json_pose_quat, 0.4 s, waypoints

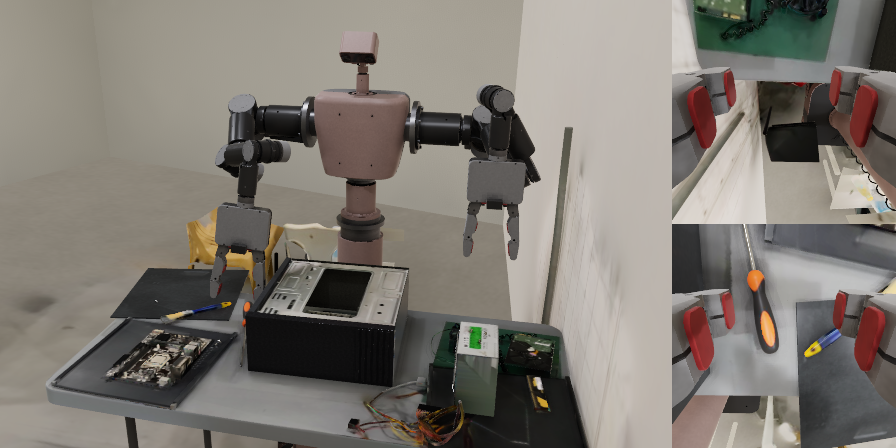R 506 -249 79, 13 -10 -99, 11 -99 11, 106. L 346 434 215, 2 0 -100, 3 -100 0, 106. Camera 2072 432 912, -91 -23 -34, -24 97 0
{"right": {"position": [0.506, -0.249, 0.079], "rotation": [0.053, 0.995, 0.057, 0.065], "gripper": 0.106}, "left": {"position": [0.346, 0.434, 0.215], "rotation": [0.002, -1.000, -0.015, -0.012], "gripper": 0.106}}

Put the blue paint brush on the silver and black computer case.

{"right": {"position": [0.519, -0.266, 0.073], "rotation": [0.097, 0.977, -0.113, 0.154]}, "left": {"gripper": 0.105}}
